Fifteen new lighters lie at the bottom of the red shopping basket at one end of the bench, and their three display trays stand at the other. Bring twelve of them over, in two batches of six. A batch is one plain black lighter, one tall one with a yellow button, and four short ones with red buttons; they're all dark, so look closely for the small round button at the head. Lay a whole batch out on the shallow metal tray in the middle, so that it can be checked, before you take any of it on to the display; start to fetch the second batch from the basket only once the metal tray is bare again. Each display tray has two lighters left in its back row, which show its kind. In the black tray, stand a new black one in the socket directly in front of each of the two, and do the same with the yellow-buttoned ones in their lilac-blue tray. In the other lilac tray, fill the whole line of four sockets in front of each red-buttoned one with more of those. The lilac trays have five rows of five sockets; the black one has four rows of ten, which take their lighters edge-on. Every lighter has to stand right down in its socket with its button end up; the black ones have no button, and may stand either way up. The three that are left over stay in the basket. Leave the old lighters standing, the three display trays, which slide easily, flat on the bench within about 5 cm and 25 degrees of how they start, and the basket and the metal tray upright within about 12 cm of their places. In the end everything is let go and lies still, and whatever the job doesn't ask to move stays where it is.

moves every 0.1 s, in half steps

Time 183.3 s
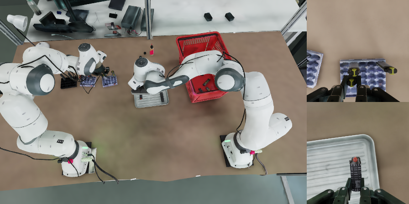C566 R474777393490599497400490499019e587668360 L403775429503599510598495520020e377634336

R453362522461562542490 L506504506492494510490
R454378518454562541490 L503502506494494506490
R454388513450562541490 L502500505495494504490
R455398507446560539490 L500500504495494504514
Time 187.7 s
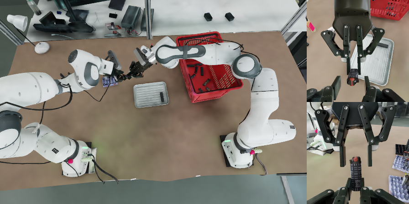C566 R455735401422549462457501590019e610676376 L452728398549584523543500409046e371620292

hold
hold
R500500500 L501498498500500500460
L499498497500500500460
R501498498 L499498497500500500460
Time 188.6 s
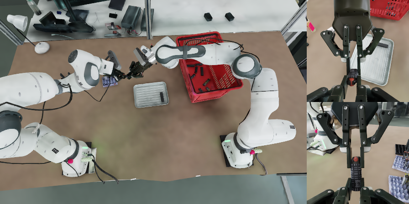C566 R455735401422549462457501590019e610676376 L452728398549584523542500409020e371620292

R501498498500500500515
R517490507500500500515 L451514510490482501490
R533480514500500500507 L403530522482466504490
R566512509523488492500 L358542533476452507490
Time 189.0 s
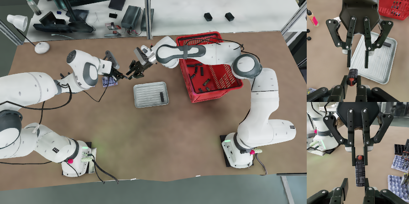C566 R456735402421549463457500590034e611675376 L446730400547585524551496414020e371620292

R596544500545478484500 L336548537472446510490
R621578487560466474500 L330548534469444510490
R636600477569460465500 L333548529467444509490
R643608476571456462500 L336548528467446509490
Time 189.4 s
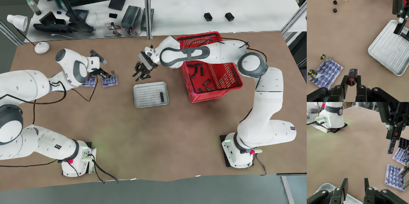C566 R468744402430563466444481580034e616669375 L421737406537589524573488433020e371620292

R644608479572452460500 L338552529466446511490
R645608482571450459500 L336556532465446510490
R645604486569448458500 L336560537465444510490
R641600489564444458500 L340562542465444510490
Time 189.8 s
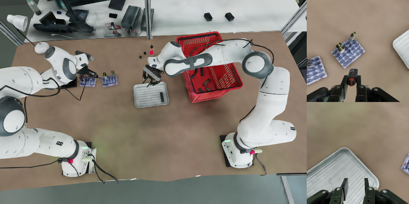C566 R485760399450583475422470555034e617660370 L397744409528594520589482458020e370620296

R635594492561442456500 L341562547464444512490
R623584493556438453500 L362570551464448512490
R615574495552436451500 L379578554465450510490
R605564496547434448500 L412586556473466508490
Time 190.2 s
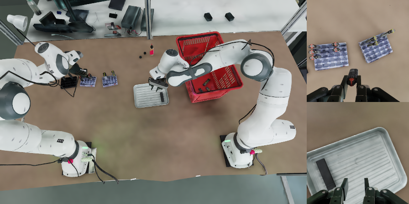C566 R500775397473595486405476521034e613655366 L378752415521597514597480486020e369622307

R598556501543434446500 L435594555480480507490
R586548506534446455500 L458590550487492507490
R571544512526458462500 L471580548492494507490
R556536519519474474500 L481564542495496504490
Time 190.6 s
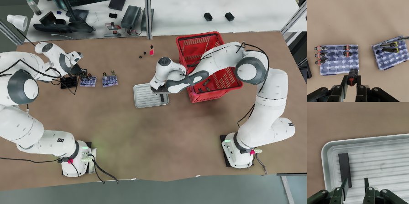C566 R508783395493600494401493493034e607654363 L373764420519598509598482492020e369626321

R546532523515484481500 L485548535
R535518524512492486500 L490530526
R528510520509494489500 L491518520
R523506517508496490500 L491510516
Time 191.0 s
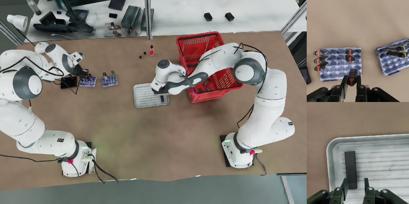C566 R510786396497600497401496490034e605654362 L373768422518598509598483492020e370628326

R521504516507496492500 L490508513
R521504516507496492500 L491508511
R521504516507496492500 L494508506
R518502512507498492500 L498508503
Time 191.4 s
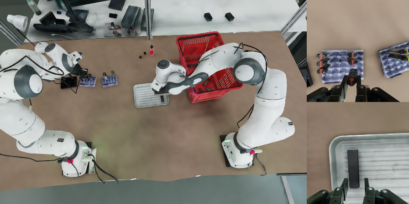C566 R512787397498600498401498488034e605655362 L372768424518598509598483493020e369629327

R511500509505500496500 L502504501
R506498506
hold
L502496497
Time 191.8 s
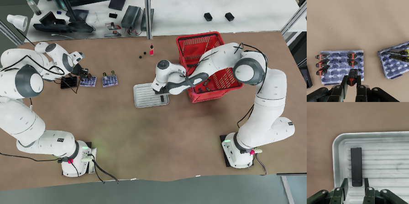C566 R513787398500600500401500487034e605655362 L372769424518598508598483493020e369629328

L500496496
L500496496
L500496496
L500496496
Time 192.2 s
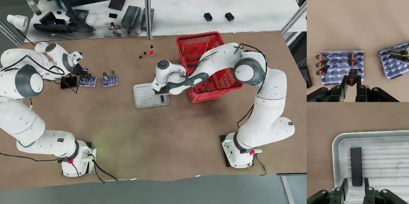C566 R513787398500600500401500488034e605655362 L372769424518598508598483493020e369629328

L500496496
L500496496
R499504497 L500502500
R499508497500498500500 L501508503
R499512497 L502514505
R499518497 L502520508
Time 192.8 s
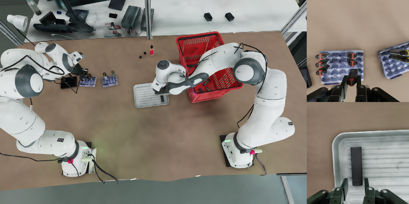C566 R513787398500600501401500488034e605655362 L372769424518598508598482494020e369629328

R498520495 L502526508
R498524495 L500528509
R495524493 L499528511
R493526492 L497528514
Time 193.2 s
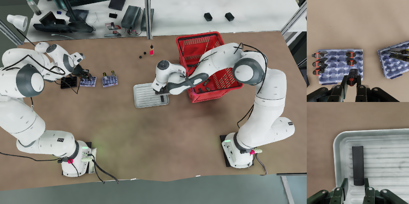C566 R514788398501600501401501487034e605655362 L373771423519598507598482494020e369630329

R493524492 L496526516
R491522491 L496524516
R491522491 L495522513
R490520492 L495520513
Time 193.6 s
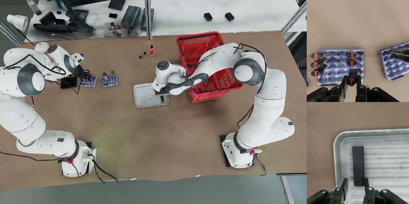C566 R514788398501600501401501487034e605655362 L373773423519598507598481495020e369631331

R490520492 L495520513
R492518493 L495518513
R490514497 L493518512
R490506501 L492516514
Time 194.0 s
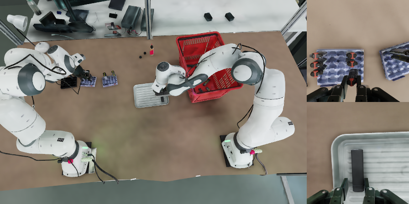C566 R513791397501600500401501487034e604656363 L373774423519598507598481496020e369631331

R494500503 L490516513
R494496506 L490516513505504503490
R497496505 L490514515505504503490
R498498503 L490514515503504502490
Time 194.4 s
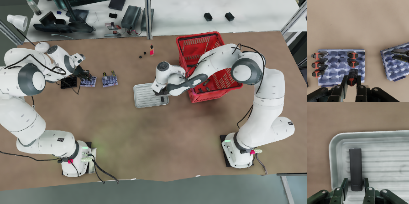C566 R513791397500600500401500487034e604657363 L372774424519598507598482496020e369631331

L488514514503504502490
L488516514503504502490
L489516512503504502490
L490516513503504502490
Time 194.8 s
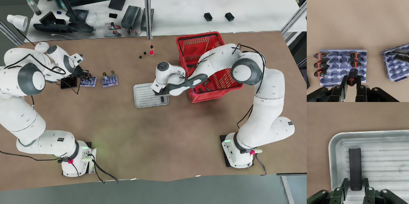C566 R513790397500600500401500487034e604657363 L371774424519598507598482496020e369631332

L492516514503506502490
L494518515503506502490
L495520513503506502490
L498522512503504502490
